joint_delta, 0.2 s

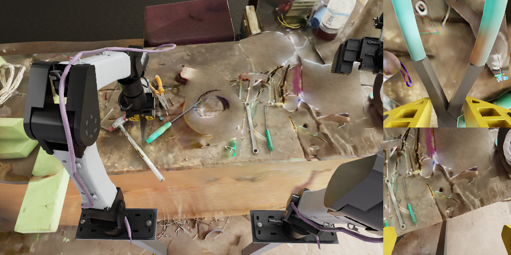R joints -27 78 96 -83 -5 -11, 257 -342 300, 43 -11 -90, -25 -97 0, 94. L joints -7 105 69 -54 0 -12, 317 192 43, 0 0 -100, 9 -100 0, 28. Camera -120 -2 710, 51 5 -86, 2 -100 -4

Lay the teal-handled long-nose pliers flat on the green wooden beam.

R500500500500500500501 L499501542456500499472
